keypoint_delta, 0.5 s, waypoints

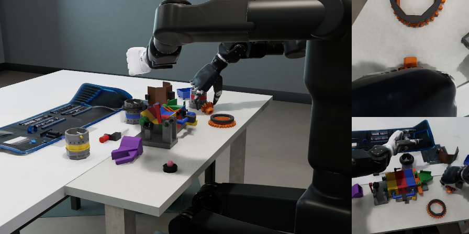R 106 435 1499, 17 98 8, -91 19 -37, 55, tips -33 79 169, -36 152 179, -33 94 115, -52 95 113, -70 99 108. L -88 247 1440, 30 0 96, -93 22 29, 79, tips 2 75 166, 4 169 177, 14 99 111, 32 102 111, 50 107 111. Camera 466, 0 30 95, 100 0 0

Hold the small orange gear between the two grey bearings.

R499500500450510479551489520t500502500i500494500 L500500500495501501505499498i500500500
